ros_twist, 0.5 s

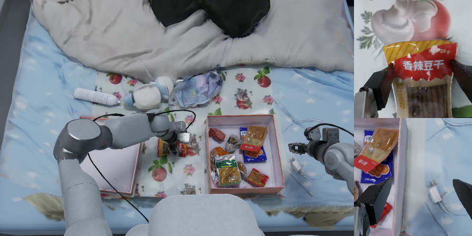R 408 -432 213, 42 2 -91, 5 -100 0, 76. L 472 22 9, -1 -26 -96, -100 4 0, 65. Camera 27 32 1365, 40 0 -92, -1 -100 -1

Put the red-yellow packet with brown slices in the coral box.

right_twist: {linear: {x: 0.000, y: 0.000, z: 0.000}, angular: {x: 0.00, y: 0.00, z: 0.00}}
right_gripper: {position: 0.077}
left_twist: {linear: {x: 0.003, y: -0.001, z: 0.006}, angular: {x: 0.00, y: -0.01, z: 0.00}}
left_gripper: {position: 0.057}
